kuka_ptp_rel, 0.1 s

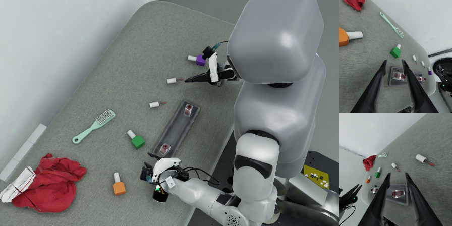R joints 3 -21 10 -6 60 0 15, 278 -153 96, 86 35 -37, 3 -75 -66, 27. L joints 2 20 -10 -2 -60 -3 14, 277 158 89, 86 -34 -39, -1 -76 64, 27. Camera 31 538 1131, 21 -46 -86, -91 -42 0

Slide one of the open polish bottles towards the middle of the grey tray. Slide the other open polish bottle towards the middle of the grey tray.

R: PTP_REL {A1 0.04, A2 -1.74, A3 2.98, A4 -2.09, A5 -5.07, A6 -2.06, A7 1.75}
R: GRIP(26.1)
L: PTP_REL {A1 -0.26, A2 1.75, A3 -2.78, A4 -1.98, A5 4.31, A6 1.45, A7 2.16}
L: GRIP(25.9)
